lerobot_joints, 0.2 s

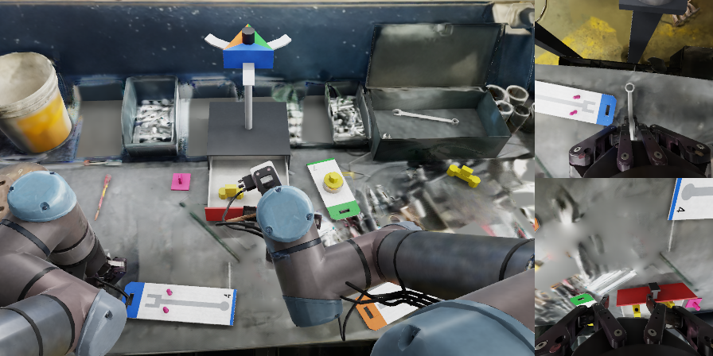R joints 110 -76 132 -174 -102 25, 472 -62 70, 50 -5 -87, 14 99 2, 75. L joints 63 -95 143 -137 -90 -34, 346 282 34, 0 0 -100, -13 99 0, 11. Camera 5 3 847, 59 -4 -81, -3 -100 3
{"right_j1.pos": 109.5, "right_j2.pos": -76.1, "right_j3.pos": 132.5, "right_j4.pos": -173.6, "right_j5.pos": -102.2, "right_j6.pos": 25.3, "right_grip.pos": 85, "left_j1.pos": 63.1, "left_j2.pos": -95.5, "left_j3.pos": 143.2, "left_j4.pos": -137.1, "left_j5.pos": -90.1, "left_j6.pos": -33.7, "left_grip.pos": 12}

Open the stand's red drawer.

{"right_j1.pos": 94.3, "right_j2.pos": -83.7, "right_j3.pos": 136.6, "right_j4.pos": -160.6, "right_j5.pos": -97.6, "right_j6.pos": 30.9, "right_grip.pos": 85, "left_j1.pos": 63.1, "left_j2.pos": -95.5, "left_j3.pos": 143.2, "left_j4.pos": -137.1, "left_j5.pos": -90.1, "left_j6.pos": -33.7, "left_grip.pos": 0}
